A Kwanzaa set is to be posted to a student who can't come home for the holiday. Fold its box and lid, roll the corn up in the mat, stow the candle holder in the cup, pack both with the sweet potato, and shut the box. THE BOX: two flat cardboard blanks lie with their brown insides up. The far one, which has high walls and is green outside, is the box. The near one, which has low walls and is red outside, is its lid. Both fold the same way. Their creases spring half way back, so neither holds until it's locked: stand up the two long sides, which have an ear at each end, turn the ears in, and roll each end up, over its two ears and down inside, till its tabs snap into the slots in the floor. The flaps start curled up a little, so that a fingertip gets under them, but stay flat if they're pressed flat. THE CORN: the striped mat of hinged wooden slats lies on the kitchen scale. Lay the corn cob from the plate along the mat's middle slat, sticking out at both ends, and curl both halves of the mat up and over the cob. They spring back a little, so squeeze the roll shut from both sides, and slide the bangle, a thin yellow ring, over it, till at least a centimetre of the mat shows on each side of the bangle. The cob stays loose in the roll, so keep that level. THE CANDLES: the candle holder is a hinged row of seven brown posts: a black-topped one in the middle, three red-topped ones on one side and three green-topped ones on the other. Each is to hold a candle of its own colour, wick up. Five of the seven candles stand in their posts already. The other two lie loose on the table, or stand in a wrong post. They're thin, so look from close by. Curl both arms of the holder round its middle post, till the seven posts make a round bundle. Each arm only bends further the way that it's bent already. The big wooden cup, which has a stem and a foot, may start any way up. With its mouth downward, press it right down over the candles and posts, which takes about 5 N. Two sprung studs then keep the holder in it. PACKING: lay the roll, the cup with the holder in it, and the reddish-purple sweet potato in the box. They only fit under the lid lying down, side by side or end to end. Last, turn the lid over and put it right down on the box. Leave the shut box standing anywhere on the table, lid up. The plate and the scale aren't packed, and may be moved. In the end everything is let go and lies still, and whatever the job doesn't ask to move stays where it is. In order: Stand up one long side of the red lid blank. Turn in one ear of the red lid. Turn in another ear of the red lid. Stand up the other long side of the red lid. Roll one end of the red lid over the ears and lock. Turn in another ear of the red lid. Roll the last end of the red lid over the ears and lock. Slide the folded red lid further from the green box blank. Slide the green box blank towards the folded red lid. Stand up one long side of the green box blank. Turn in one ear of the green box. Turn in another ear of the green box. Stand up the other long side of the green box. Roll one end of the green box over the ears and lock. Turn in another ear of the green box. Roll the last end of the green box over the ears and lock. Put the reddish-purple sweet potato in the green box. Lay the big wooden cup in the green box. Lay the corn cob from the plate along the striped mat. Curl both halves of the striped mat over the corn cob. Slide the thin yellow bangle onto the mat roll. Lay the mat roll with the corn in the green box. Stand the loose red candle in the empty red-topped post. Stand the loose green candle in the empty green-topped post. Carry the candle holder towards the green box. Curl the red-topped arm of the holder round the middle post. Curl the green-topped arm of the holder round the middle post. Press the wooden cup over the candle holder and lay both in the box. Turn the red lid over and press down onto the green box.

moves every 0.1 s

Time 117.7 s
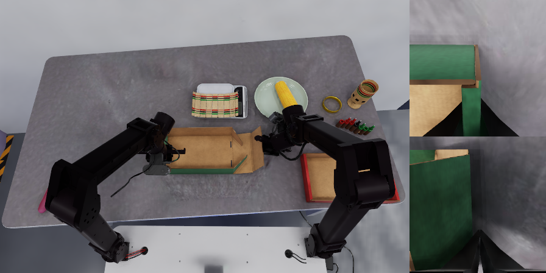C565 R537716328435576498576565497000 L459715322498600503400498500008

R484486509504501500500
R484478507504501500500
R481475505504501501500
R479478502504501501514
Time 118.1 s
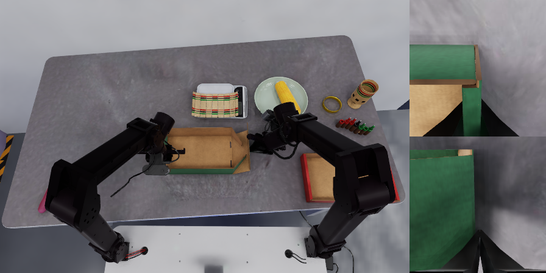C565 R532711327437577498577563497001 L458715322497600502400497501009

R476478501503501502508
R478475501504500503523 L502501499
R485475501503501503517 L502501499
R486479504503501503523
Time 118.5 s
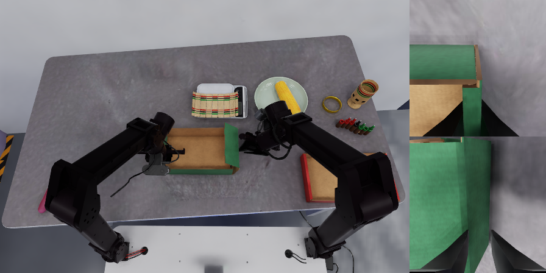C565 R526705325437577498577563497021 L458715321497600502400497501009

R484484507504501503514
R484488507504500503508
R491491508504501502500 L502501499
R492494509504501503508
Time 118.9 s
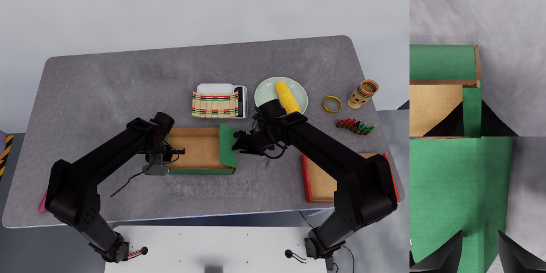C565 R521702324435576498576565496035 L458715321497600502400497501009

R492497509505501504508 L502501499
R491498509505500505505 L502501499
R492499509504501505500 L502501499
R491499509504501504500 L502501499
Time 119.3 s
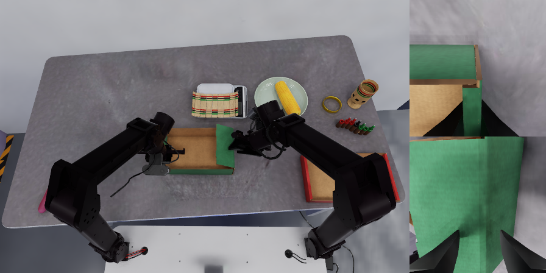C565 R518702325432573498573568496039 L458715321497600502400497501009

R491500509504501504500
R495499509505501503500 L502501499
R498498509505501502500
R499497508504500501500 L502501499
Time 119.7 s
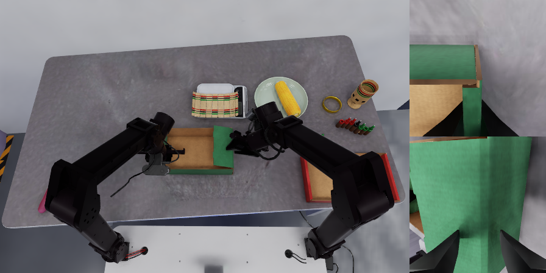C565 R516703325430571499571570496039 L458715321497600502400497501009

R499497508504500501500 L502501499
R499497508504500500500
R500497508505501500500
R500497508504501500500 L502501499
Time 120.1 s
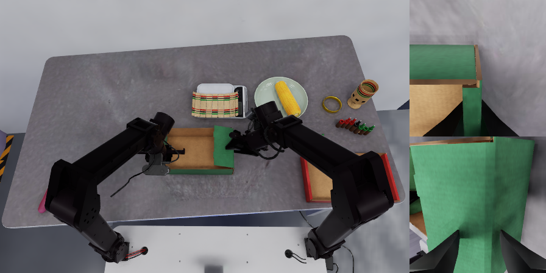C565 R515703326430571499571570497039 L458715321497600502400497501009

R501498506503501500500
R501499504
R501499504
R501499503 L502501499
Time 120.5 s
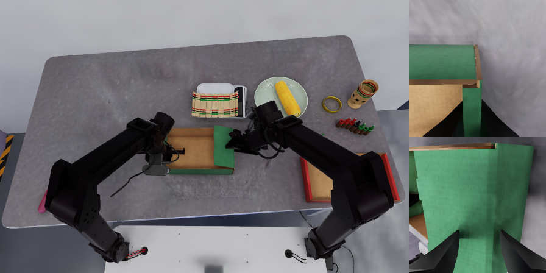C565 R516703327430571501571570498039 L458715321497600502400497501009

R501499502 L502501499
L502501499
L502501499
L502501499
L502501499
R499501500499500492500
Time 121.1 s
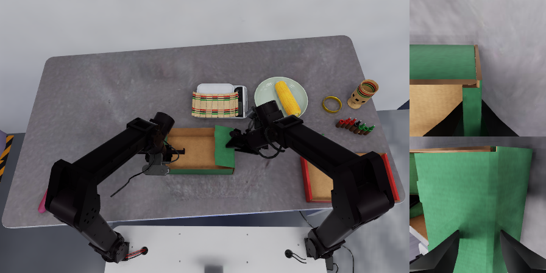C565 R516702327431572502572569498039 L458715321497600502400497501009

R498503499499500485500 L502501499
R497505497498500480500 L502501499
R498507495496500479500 L502501499
R500509495496501478500 L502501499
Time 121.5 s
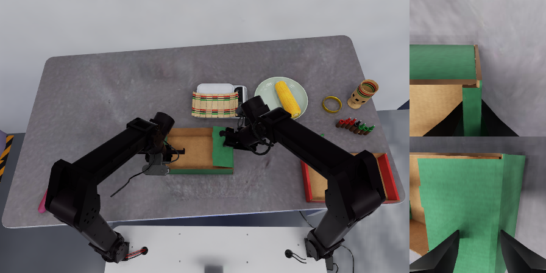C565 R514702328449586503586551500040 L458715321497600502400497501009

R502510494496501478500 L502501499
R502511494496501477500 L502501499
R503512494495502477500 L502501499
R504513493495502478495 L502501499
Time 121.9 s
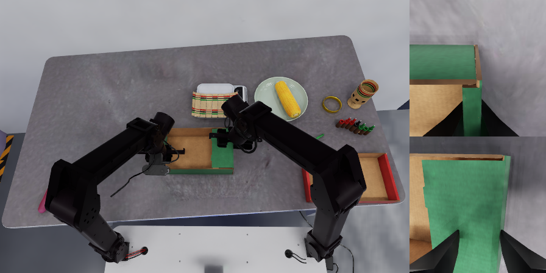C565 R514704329474596503596526499039 L458715321497600502400497501009

R505513493496502478495 L502501499
R506516493496501481492 L502501499
R507519493496501484494 L502501499
R508520493496501490491 L502501499
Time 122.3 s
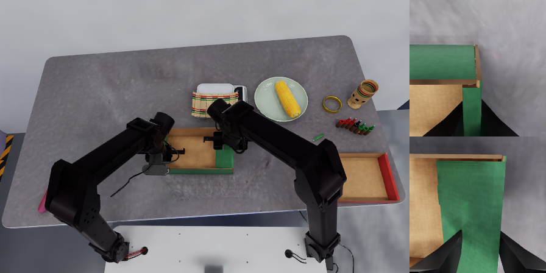C565 R515708329492600502600508499034 L458715321497600502400497501009

R508518493497501493493 L502501499
R507514493497501495495 L502501499
R505513494497501496493 L502501499
R506512494497501497494 L502501499
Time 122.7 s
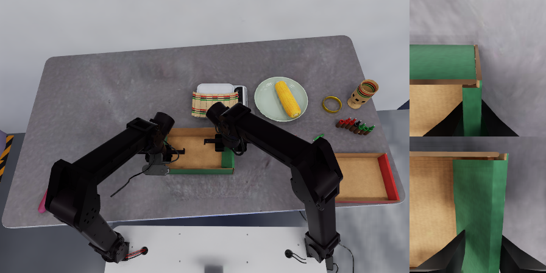C565 R516712328496600502600504498026 L458715321497600502400497501009

R506513494497501497500 L502501499
R505511494497501498500 L502501499
R505508494497501497500 L502501499
R505506494497501497500 L502501499
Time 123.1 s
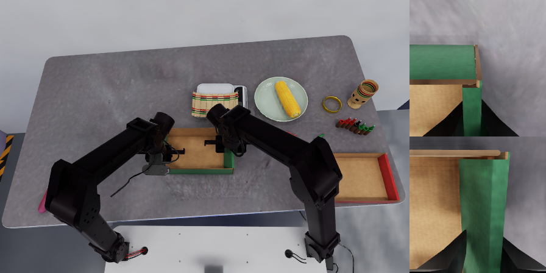C565 R516714328496600502600504498025 L458715321497600502400497501009

R507505494497501497486 L502501499
R508505494497501497486 L502501499
R507505494497500498479 L502501499
R506504494497500499484 L502501499
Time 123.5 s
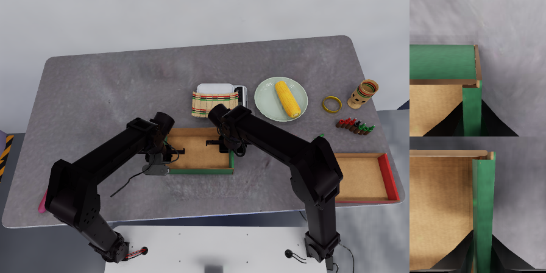C565 R518714328498600502600502498009 L458715321497600502400497501009

R504504494497500499489 L502501499
R502504495497500499493
R502504494497500499492 L502501499
R502504494497500499492
R502504494497500499492
R503503495
R502503495
R502503496 L502501499
R502503496 L502501499
R502503496
